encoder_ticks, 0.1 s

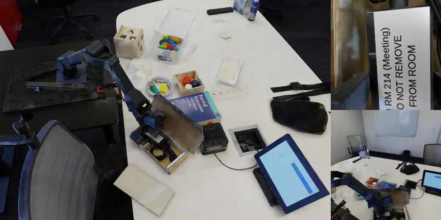R joints -48 145 89 -21 -10 10, 336 -333 30, 27 -5 -96, -82 -54 -20, 46. Camera 243 -975 1045, 14 60 -79, 97 -22 1
1498,3699,3056,1810,1935,2167,46

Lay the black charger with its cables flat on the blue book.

1498,3700,3059,1807,1935,2167,1
